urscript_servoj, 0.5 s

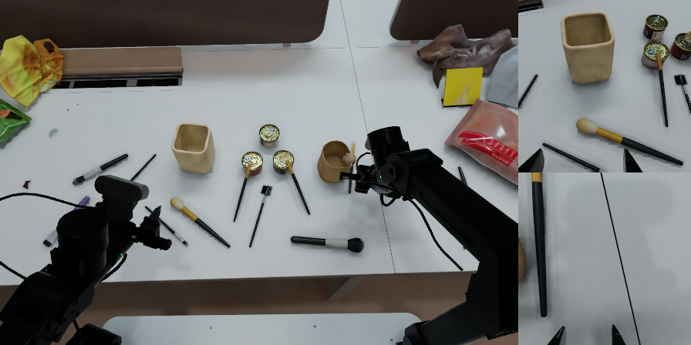R joints 10 94 62 -38 9 20, 356 -259 55, 32 -6 -94, -19 -98 0, 26. L joints -21 39 37 -30 -3 -1, 252 216 196, 78 -27 -56, -32 -95 1, 46. Camera -10 7 849, 45 0 -89, -1 -100 0
servoj([0.1745, 1.6410, 1.0834, -0.6621, 0.1493, 0.3508]) # right
rq_move(181) # right
servoj([-0.3749, 0.6807, 0.6401, -0.5263, -0.0559, -0.0103]) # left
rq_move(122) # left

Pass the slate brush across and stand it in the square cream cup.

servoj([0.3474, 1.4976, 0.7462, -0.1610, 0.3758, 0.4245]) # right
rq_move(183) # right
rq_move(124) # left
